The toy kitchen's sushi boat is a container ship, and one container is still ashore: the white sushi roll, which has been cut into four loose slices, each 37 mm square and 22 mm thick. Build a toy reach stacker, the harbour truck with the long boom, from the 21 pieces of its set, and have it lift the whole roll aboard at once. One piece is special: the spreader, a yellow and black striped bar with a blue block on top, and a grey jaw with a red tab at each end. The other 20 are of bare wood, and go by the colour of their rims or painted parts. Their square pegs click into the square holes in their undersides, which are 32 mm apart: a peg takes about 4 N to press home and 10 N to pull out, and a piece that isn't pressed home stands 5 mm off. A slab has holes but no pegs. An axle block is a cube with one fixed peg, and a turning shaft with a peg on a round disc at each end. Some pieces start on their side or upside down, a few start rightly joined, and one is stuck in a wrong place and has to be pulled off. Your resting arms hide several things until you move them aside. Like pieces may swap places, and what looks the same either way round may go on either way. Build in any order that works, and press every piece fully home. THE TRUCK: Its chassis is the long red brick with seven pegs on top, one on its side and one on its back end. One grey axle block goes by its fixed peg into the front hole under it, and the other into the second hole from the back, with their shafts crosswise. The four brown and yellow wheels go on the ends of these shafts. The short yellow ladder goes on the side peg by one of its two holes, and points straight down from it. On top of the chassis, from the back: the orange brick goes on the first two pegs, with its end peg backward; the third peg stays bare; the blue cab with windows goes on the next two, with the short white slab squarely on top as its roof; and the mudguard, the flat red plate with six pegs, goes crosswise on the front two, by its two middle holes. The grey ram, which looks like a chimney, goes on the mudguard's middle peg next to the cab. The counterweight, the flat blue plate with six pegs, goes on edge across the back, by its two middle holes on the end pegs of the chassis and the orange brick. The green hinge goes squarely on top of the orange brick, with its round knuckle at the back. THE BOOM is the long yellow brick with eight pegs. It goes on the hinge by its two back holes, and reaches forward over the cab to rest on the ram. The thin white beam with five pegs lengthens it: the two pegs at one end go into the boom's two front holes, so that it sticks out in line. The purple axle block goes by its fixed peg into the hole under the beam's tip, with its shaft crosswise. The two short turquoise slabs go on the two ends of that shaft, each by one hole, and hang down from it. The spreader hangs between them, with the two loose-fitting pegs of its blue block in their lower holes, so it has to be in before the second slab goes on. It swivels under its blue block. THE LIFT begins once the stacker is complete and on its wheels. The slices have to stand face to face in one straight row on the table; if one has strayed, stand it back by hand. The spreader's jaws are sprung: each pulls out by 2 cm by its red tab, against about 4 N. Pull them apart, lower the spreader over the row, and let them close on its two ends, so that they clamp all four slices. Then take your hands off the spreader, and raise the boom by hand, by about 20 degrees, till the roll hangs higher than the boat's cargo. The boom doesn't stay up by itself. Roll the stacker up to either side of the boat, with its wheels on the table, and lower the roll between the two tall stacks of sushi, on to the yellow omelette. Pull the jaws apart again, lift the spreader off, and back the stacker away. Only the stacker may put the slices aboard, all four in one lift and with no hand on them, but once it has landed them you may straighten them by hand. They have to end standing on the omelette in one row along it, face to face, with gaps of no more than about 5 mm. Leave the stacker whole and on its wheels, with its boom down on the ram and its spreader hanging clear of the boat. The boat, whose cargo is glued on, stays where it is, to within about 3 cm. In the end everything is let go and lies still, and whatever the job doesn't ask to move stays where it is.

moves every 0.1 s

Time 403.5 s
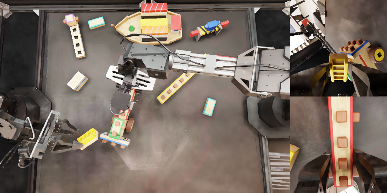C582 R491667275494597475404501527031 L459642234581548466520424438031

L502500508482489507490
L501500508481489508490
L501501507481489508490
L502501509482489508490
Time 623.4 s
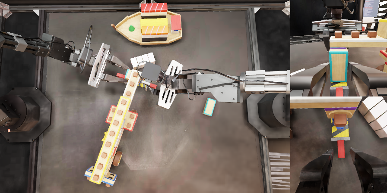C582 R511666281452587514530501595029 L490655287595501468532499595030

R509485497
R516476494500496499524
R522473492499492498524
R527480489498487494513
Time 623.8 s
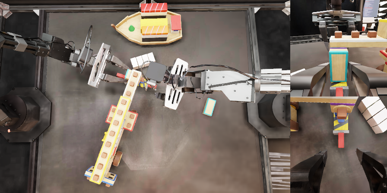C582 R515659279453588511523500597052 L490655287595501468532499595030

R530487487497484492500
R530494488497483490500
R529496488498482490500
R528498489499482490500
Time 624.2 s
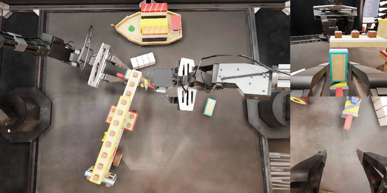C582 R524656275463593500500500600053 L490655287595501468532499595030

R527500489499482489500
R525500490500481489500
R524500491500481489500
R522498492501481490500
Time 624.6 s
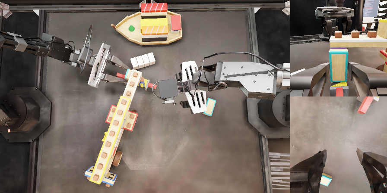C582 R533657271477597494476500597053 L490655287595501468532499595030

R520497492502481491500
R519496491503480492500
R519497490503479491500
R519497488504479491500
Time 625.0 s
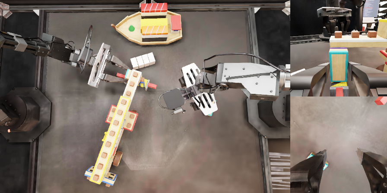C582 R540657270490599494455501589053 L490655287595501468532499595030

R519498488505479492500
R519498488505479492500
R521498489506478492500
R524500489506478491500
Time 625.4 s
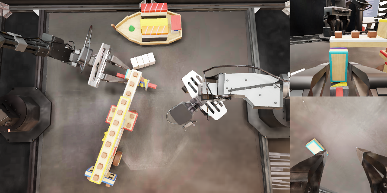C582 R546656267499600500434500575053 L490655287595501468532499595031

R525501489507479491500
R527502488508479492500
R527503488508478492500
R529504488508478492500
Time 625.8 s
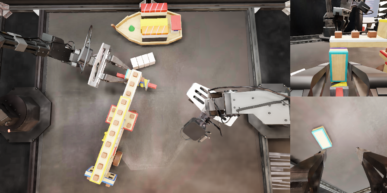C582 R554656263506599510418499557053 L490655287595501468532499595030

R530505488508478493500
R529508489508481494500
R525511491507484495500
R522512493505488496500
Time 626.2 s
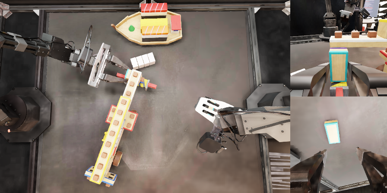C582 R561658260508598521408499539053 L490655287595501468532499595030

R517510495504491496500
R511510497502495497500
R508511499501497498500
R507512500
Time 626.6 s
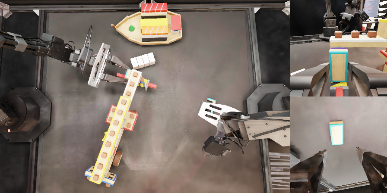C582 R563660259507597523406499533053 L490655287595501468532499595030

R507513500
R507514500501499497500
R507514500501499497500
R507511499501499497500
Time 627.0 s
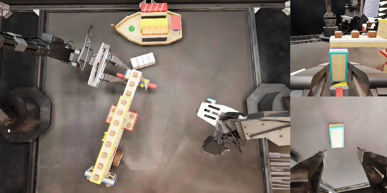C582 R563663259507597523406499533053 L490655287595501468532499595031

R507508499501499497500
R507506500501499497500
R507505500501499497500
R507505500
R507505500
R507505500
R507505499
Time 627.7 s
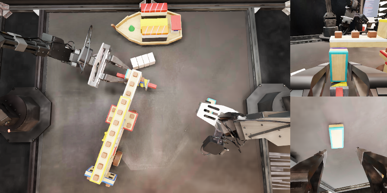C582 R563664259507597524406499533053 L490655287595501468532499595030

R507505499
R506504499
R505503500
R505503500
R505503500
R505510502
R506516503
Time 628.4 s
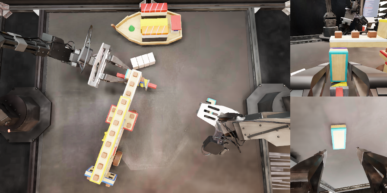C582 R564666259508597524405500532053 L490655287595501468532499595030

R505521503
R503520503
R503518503
R504515503
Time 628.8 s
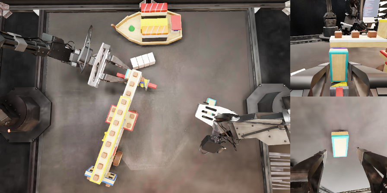C582 R565672259508597524405500531053 L490655287595501468532499595030

R504512503
R503511503
R503511504
R503511503
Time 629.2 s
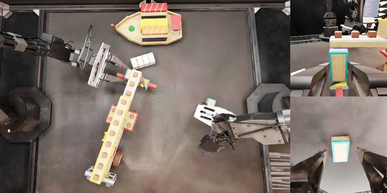C582 R564675259508597524405500531053 L490655287595501468532499595030

R503510503
R504507503
R504504503
R504503503
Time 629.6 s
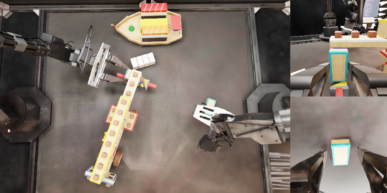C582 R565677259508597524405500531053 L490655287595501468532499595030

R503502503
R503502503
R502501503
R502501502
R502501502
R502501502
R502501502500501499460
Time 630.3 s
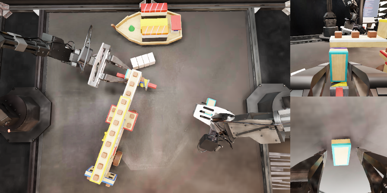C582 R565677259508597524405500531046 L490655287595501468532499595030

R502501502500501499460
R502500502500501499461
R501500501500500500470
R501500501500500500470
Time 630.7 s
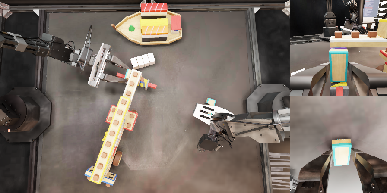C582 R565677260508597524405500532031 L490655287595501468532499595030

R502500501500500499470
R502500501
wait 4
R500492500
R500483500
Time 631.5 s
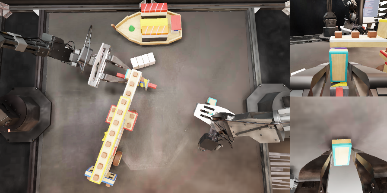C582 R566676260510596524405502532031 L490655287595501468532499595031

R495477501498503507490
R490475501495506514490
R486479503493510518490
R486485504492512518490
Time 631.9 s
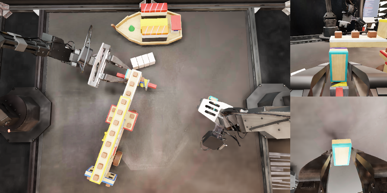C582 R563669261498598518409490540031 L490655287595501468532499595031

R485489505492513518490
R484490505492513518490
R484491505492514517490
R483492505492514517490
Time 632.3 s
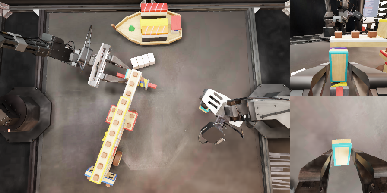C582 R557666263480597510420477555031 L490655287595501468532499595031

R483492505492515517490
R483492505491515517490
R483492505491514517490
R482492505491515517490
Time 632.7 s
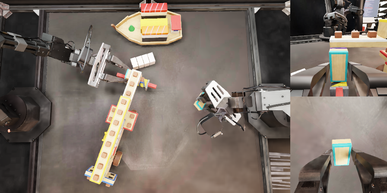C582 R552663264462593505436470570031 L490655287595501468532499595031

R482492505491515517490
R482492505491514517490
R482492506491515518490
R481492507491515518490
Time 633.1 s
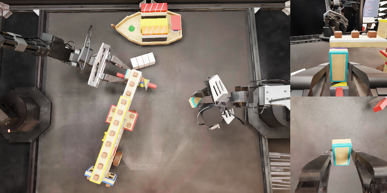C582 R546661266446584503455468583031 L490655287595501468532499595031

R483492506492513515490
R486493505493511513490
R488495504494510511490
R488495505494509511490
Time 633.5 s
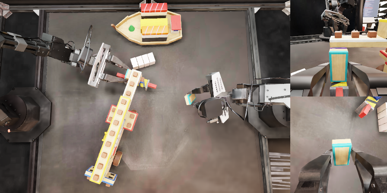C582 R541658268434575504471469591031 L490655287595501468532499595031

R487496505495509511490
R487496505495509512490
R488496504494509511490
R488496505494509509490
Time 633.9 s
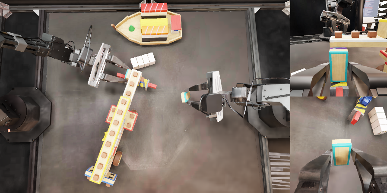C582 R537657270426567507484472595031 L490655287595501468532499595031

R486495506493510510490
R483494507493511512490
R480492509493513515490
R478491509492513517490
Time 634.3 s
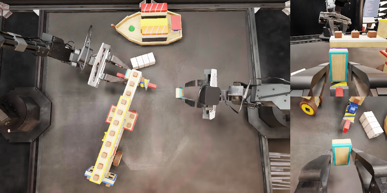C582 R531655273418556513501480598031 L490655287595501468532499595031

R477491508492513518490
R475491507493512518490
R472490507494512519490
R468487508495512520490
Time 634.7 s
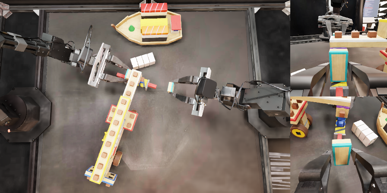C582 R523653277411541523521491597031 L490655287595501468532499595031

R467487507497510518490
R470490506498507514490
R475492504498505511490
R480493502499504509490
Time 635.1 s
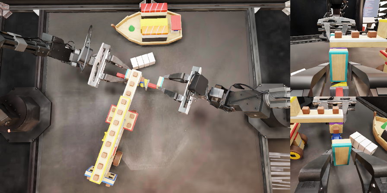C582 R515652281409529531532497595031 L490655287595501468532499595031

R486493499499502507490
R487494497499500505490
R488496498500499503490
R488496498500499503490
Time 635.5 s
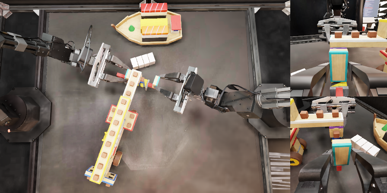C582 R512652281409527532533498594031 L490655287595501468532499595031

R488496499
R488496500500499503490
R488496501
R491495501
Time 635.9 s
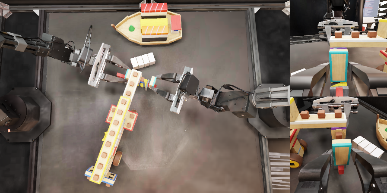C582 R509653281409527532532498595031 L490655287595501468532499595031

R494494501
R496494500
R496493500
R496494499
R496493499
R496494499
R496494499
R496493499
R496493499
R496493499
R497494499
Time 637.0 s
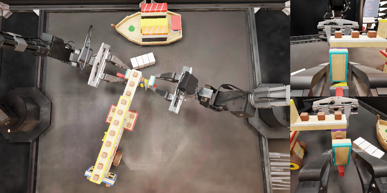C582 R508653282409526532532499595031 L490655287595501468532499595031

R498496499
R499497500
R499497500
R499497499
R500498499
R500498500
R500498500
R500498500
R500498499
R500498499
R499497500
R500498500
R500498500
R500498499
R498499500
R497500501
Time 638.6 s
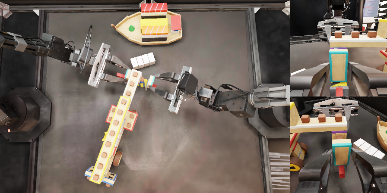C582 R508652281408525531532499595031 L490655287595501468532499595031

R496501500
R497503500
R497503501
R497504501
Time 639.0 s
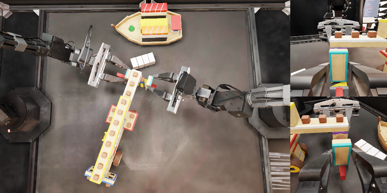C582 R507652281408524531532499595031 L490655287595501468532499595031

R496503501500501499490
R497503502
R498503501
R499503500
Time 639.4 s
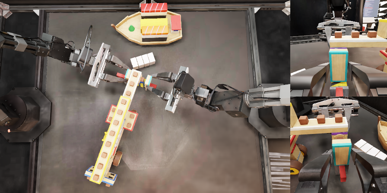C582 R506653282409525532533500594031 L490655287595501468532499595031

hold
hold
hold
hold
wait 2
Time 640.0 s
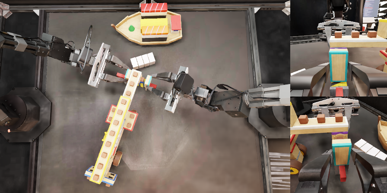C582 R506653282409525532533500594031 L490655287595501468532499595031

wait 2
R499500500
R499501501
R498500500
R498501500
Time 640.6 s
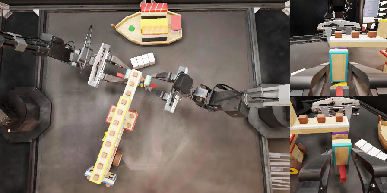C582 R505654282409525532533499594031 L490655287595501468532499595031

R498501500
R498501500
hold
hold
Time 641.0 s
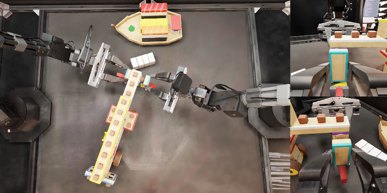C582 R504654282409525532533499594031 L490655287595501468532499595031

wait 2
R500499500
R500499501
R499500501
R498499500
R498499501
R498500501
R497500501
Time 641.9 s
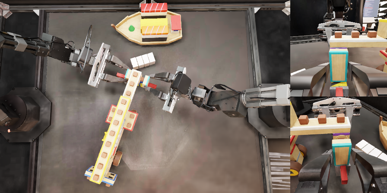C582 R504654282409525532533499594031 L490655287595501468532499595031

R497499502
R498499502
R498499501
R498499501
R498499501
R498499501
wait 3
R501499500
R504499499
R504499499
R506499498
